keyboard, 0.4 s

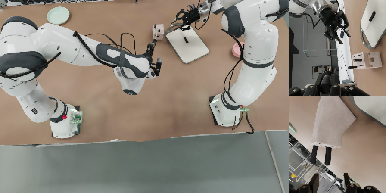R 199 901 831, -87 45 -20, 47 63 -62, 45. L 49 801 605, 35 16 92, -5 99 -15, 16. Camera 1078, 0 94 33, 100 0 0

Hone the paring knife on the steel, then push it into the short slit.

R> d44 r15 w2 i9 q8 l11 x1 L> x16
